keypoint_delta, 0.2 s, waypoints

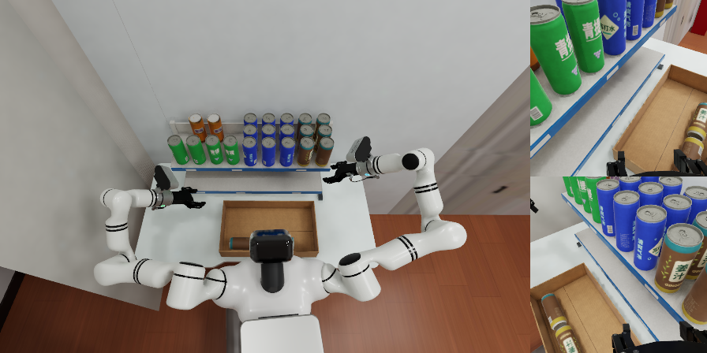R 248 895 548, -54 77 32, 53 2 85, 62. L -265 973 485, 55 74 38, 57 0 -82, 61. Camera 1319, 0 86 51, 100 0 0

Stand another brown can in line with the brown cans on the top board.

R519530479497499499504500505 L500500500502500496497500504
